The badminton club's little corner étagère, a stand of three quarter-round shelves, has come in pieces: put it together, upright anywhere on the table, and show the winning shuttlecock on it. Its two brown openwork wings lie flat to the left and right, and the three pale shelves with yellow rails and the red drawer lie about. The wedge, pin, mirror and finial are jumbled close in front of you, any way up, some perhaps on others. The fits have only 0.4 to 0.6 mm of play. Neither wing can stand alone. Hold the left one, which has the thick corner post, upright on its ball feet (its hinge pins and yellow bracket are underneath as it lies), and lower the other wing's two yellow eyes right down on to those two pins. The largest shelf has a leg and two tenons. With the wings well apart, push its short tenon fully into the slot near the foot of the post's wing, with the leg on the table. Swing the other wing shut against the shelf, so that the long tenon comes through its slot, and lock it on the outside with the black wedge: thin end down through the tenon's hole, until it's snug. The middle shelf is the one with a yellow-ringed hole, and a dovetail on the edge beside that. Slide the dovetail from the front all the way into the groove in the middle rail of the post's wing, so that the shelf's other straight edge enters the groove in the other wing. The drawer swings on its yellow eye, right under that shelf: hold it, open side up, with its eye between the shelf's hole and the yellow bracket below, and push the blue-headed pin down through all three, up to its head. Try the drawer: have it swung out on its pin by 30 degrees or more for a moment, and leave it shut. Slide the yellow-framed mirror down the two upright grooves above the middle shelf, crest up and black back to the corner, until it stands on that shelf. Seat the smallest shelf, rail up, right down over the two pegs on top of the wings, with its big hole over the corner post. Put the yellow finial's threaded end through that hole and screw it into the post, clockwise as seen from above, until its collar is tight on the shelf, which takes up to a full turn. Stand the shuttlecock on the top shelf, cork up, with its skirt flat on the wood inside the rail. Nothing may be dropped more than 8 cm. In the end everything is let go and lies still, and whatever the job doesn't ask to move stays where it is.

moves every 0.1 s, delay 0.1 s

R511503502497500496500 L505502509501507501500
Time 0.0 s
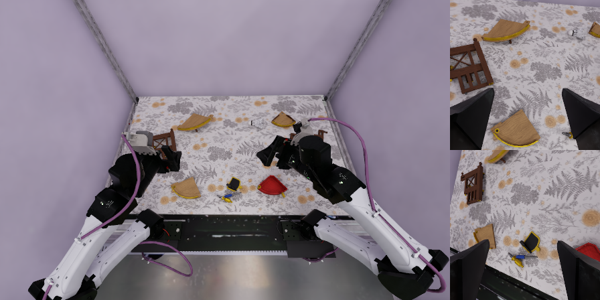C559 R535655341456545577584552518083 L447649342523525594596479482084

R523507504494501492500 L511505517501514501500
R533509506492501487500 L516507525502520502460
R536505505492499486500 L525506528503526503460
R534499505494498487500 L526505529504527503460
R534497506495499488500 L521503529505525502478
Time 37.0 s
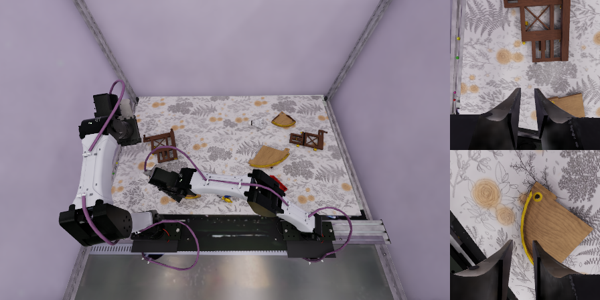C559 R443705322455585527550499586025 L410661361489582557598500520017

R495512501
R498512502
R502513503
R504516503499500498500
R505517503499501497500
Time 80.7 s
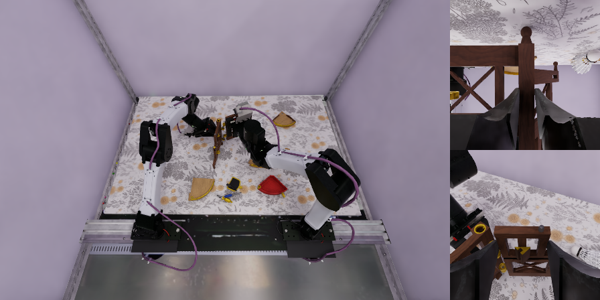C559 R504668392461509592592499539059 L489699391562577486522500598018

R496498502
R496499502
R497499502
R497499502
R497499502
R498498501
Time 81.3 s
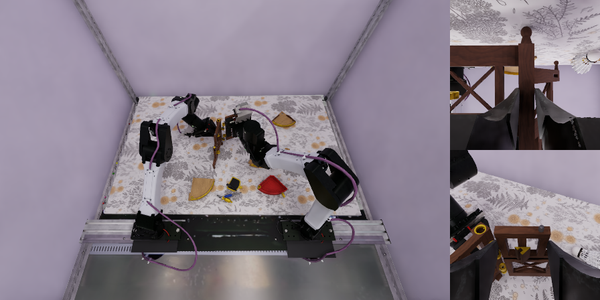C559 R503668393462508592592499538059 L489699391562577486522500598018

R499497501
R500497501
R500498501
hold
hold
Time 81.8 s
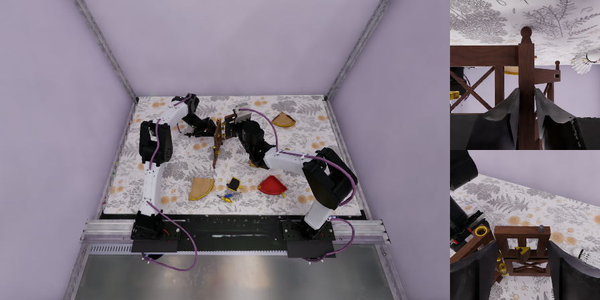C559 R503668393462507592592500538059 L489699391562577486522500598018

hold
R500501500
R500503501
R500505501
R500506501
R501507500
R501506500
R501505499
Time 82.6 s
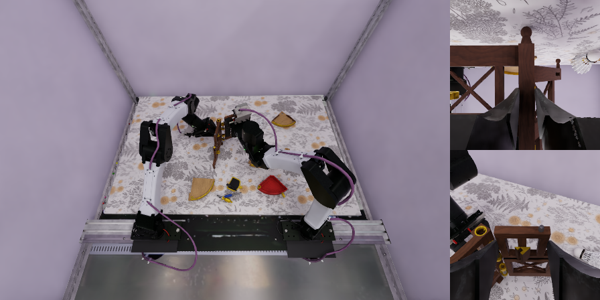C559 R502668393462506592592500538059 L489699391562577486522500598018

R501505499
R502506499
R502506499
R502506499
R502506499
R502506499
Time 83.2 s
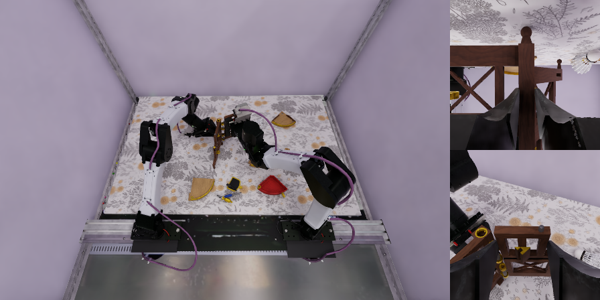C559 R502668393462505592592500538059 L489699391562577486522500598018

R502506499
R502506499
R502506499
R501504499
R501504499
R501504499
R501504499
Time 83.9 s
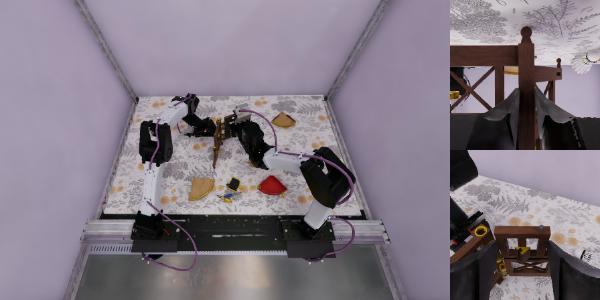C559 R503669393462505592592501538059 L489699391562577486522500598018

R501504499
R500504499
R500504499
R500504499
R500504499
R501504500
R501504500
R501504499
R500504499
R500504499
R501504500
R501501500
R500498500499500500490
R500498499
R501498498
R501499498
R502500498498500499490
R502501498
R502502498
R501503498
R501505498
R501505498
R502504498
R501504498
R502504498
R501504498
R502504498
R501504498
R501504498
R500504499
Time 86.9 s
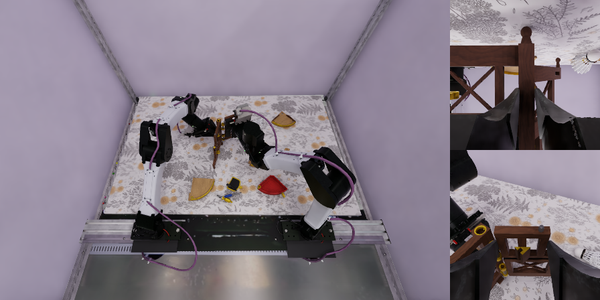C559 R503670392462507592593501538059 L489699391562577486522500598018

R499497500
R500497501
R500500501
R500504501
R499504501
R499506501500499500490
R499509501
R499511501
R498513501
R497515501499499499490
R497516502
